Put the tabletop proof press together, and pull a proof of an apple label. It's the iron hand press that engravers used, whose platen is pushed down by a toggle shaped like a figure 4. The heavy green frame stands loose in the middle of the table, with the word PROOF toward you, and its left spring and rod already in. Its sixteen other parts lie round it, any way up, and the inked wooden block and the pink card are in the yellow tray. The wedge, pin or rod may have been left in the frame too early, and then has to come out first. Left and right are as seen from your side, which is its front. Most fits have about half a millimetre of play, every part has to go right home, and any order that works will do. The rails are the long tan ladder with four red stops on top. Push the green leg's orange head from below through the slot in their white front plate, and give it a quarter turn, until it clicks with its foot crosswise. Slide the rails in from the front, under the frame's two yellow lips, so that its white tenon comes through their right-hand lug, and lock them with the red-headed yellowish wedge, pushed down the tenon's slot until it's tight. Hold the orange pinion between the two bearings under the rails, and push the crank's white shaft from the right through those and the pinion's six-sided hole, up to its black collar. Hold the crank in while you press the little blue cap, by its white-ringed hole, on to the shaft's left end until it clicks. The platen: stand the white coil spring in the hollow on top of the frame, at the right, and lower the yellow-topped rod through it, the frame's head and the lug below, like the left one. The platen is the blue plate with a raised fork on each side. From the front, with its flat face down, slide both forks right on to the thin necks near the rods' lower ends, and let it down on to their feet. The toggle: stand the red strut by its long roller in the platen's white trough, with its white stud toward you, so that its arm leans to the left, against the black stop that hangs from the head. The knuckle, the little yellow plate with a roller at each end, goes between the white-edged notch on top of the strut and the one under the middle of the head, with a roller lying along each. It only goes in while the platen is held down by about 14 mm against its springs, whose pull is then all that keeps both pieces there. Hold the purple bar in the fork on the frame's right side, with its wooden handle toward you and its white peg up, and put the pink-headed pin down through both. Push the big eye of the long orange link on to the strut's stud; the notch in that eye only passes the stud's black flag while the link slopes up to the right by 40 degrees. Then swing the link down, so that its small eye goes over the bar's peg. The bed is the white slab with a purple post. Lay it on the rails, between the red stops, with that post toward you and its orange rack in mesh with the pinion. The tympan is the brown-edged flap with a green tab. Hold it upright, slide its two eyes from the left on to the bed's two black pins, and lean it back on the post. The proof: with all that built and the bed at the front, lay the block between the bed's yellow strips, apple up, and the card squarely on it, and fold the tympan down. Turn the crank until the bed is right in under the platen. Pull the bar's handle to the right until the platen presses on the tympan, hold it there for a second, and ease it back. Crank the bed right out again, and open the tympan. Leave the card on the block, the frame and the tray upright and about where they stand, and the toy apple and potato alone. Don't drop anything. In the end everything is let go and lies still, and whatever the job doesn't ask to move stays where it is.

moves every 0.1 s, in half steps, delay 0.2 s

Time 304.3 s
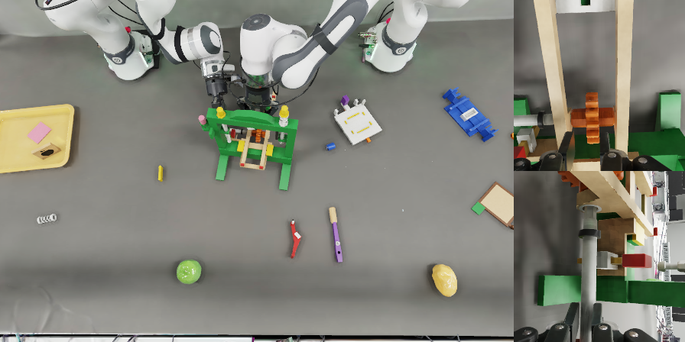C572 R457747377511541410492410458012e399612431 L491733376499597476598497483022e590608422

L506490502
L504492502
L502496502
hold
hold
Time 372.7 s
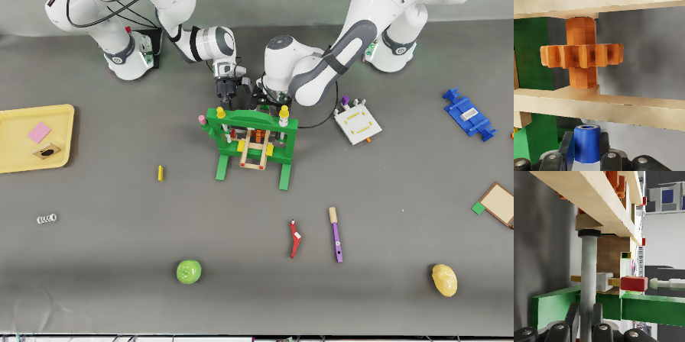C572 R463747376504529404495404471012e409620430 L510748369502595469516530594022e595610416

R532498496500494498490
R532498496500494498490
R532498496500494498490 L496502500
R532498496500494498490 L496502500
R532498496500494498490 L496502500
R532498496500494498490 L494502500
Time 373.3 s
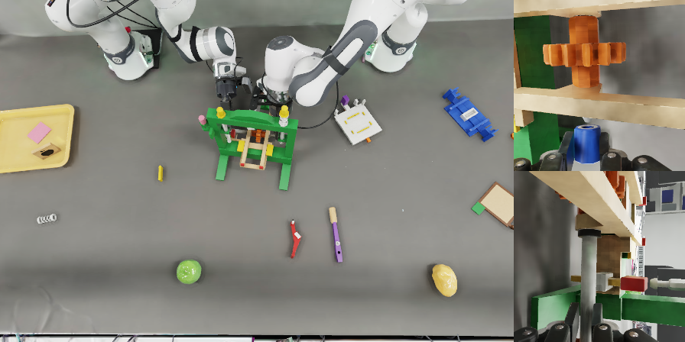C572 R463747376504528404495404471012e409620429 L510748369502595469516531594022e595610415

R532498496500494496490 L494502500
R532498496500494496490 L494500498
R532498498500494496490 L494500498
R532498498500494496490 L494500498
R532498496500494496490 L496500500
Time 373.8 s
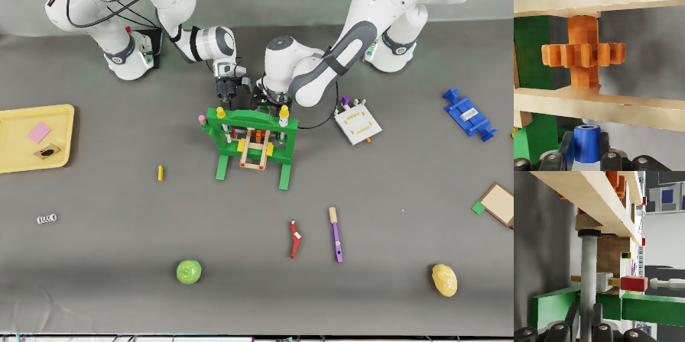C572 R463747376504528404495404471012e409620429 L510749369502595469515530594022e595610415

R532498498500494496490
R532498498500494496490
R532498498500494496490
R532498496500494496490
R532498498500494496490
R532498498500494496490 L500498500
R532498496500494496490
R532498496500494496490 L496498500
R532498498500494496490 L494500502
R532498498500494496490 L492500501
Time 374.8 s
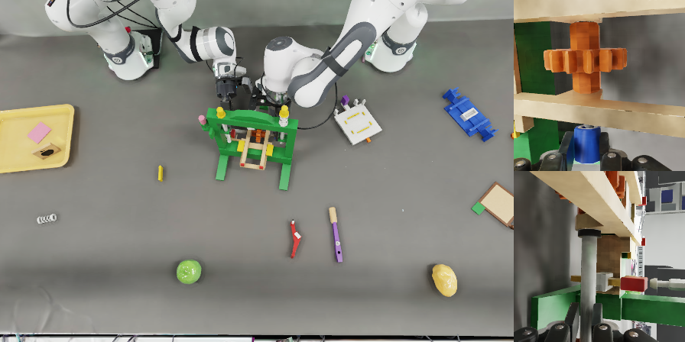C572 R463747376504528404495404472012e409620429 L509749369501595469515530594022e594611415

R532498496500494496490 L490500501
R532498498500494496490 L490502501
R532498498500494496490 L486502501
R532498498500494496490 L484502501
R532498496500494496490 L484502501
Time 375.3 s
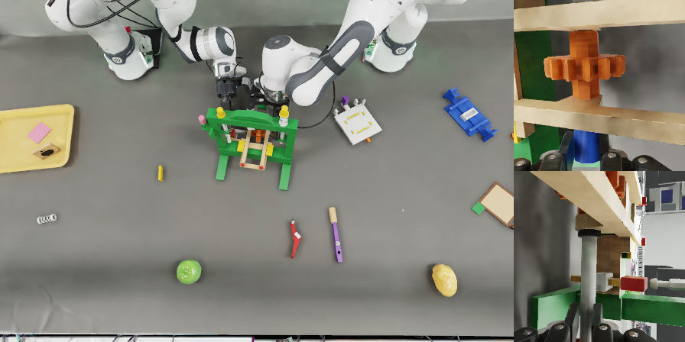C572 R463747376504528404495404472012e409621429 L507748369501595469516531594022e594611415

R532498498502494496490 L488502501
R532498496502494496490 L486502501
R532498496502494496490 L486502501
R532498496502494496490 L484504501
R532498496502494496490 L484504501
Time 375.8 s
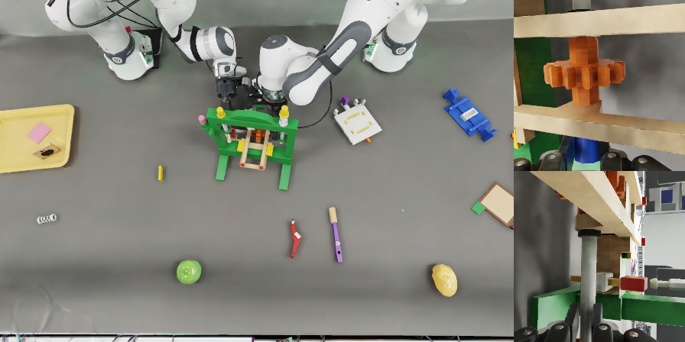C572 R463747376504528404495404472012e409621429 L507748370502595468516531594022e593611414

R532498496502494496490 L482504501
R532498496502494496490 L482504501
R532498496502494496490 L482502499
R532498496502494496490 L482500499
R532498496502494496490 L482500499
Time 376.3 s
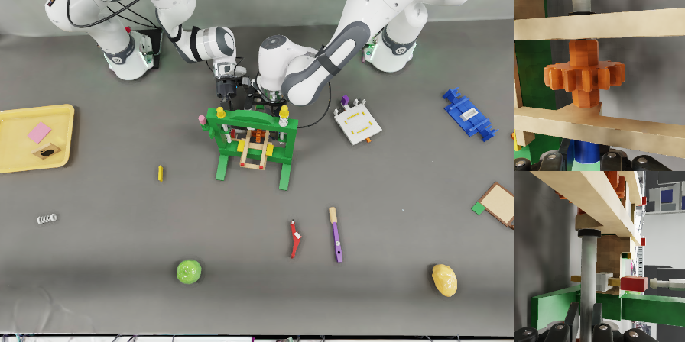C572 R463747376504528404495404472012e409621429 L506748370502595468516531594022e593612414

R532498496502494496490 L480500501
R532498496502494496490 L480498501
R532498496502494496490 L478498501
R532498496502494496490 L478498503
R532498496502494496490 L478498503
R532498496502494496490 L476500504
R532498496502494496490 L476500504
R532498496502494496490 L476500504
R532498496502494496490 L474502504
R532498496502494496490 L474502504
R532498496502494496490 L474502502
R532498496502494496490 L474502502
R532498496502494496490 L474502502
R532498496502494496490 L474502500
R532498496502494496490 L474502500
R532498496502494496490 L474500500
R532498496502494496490 L474500500
R532498496502494496490 L474500502
R532498496502494496490 L474500502
R532498496502494496490 L474500502
R532498496502494496490 L474500502
R532498496502494496490 L474500502
R532498496502494496490 L474500502
R532498496502494496490 L474500502
R532498496502494496490 L474500502
R532498496502494496490 L474500502
R532498496502494496490 L474500502
R532498496502494496490 L474500502
R532498496502494496490 L474500502
R532498496502494496490 L474500502
R532498496502494496490 L474500502504500506490
R532498496502494496490 L474500502504500506490
R534498496502494496490 L472500502503500508490
R536498496502494496490 L472500502503500512490
R536498496502494496490 L468500504505500514490
R538498496502494496490 L466502504505500518490
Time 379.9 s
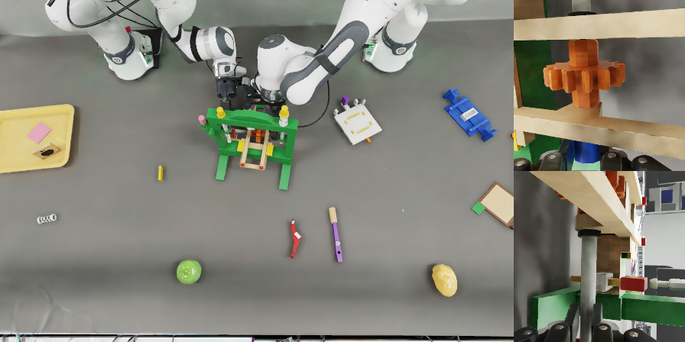C572 R463747376504528404495404472012e409621429 L506748370504595468516531594022e592612414

R540498497502494496490 L462500506505500518490
R540498495502494496490 L456500505505500520490
R542498495500494496490 L453500507505502518490
R542498495500494496490 L449500507505504518490
R542498495500494496490 L445500507505506520490
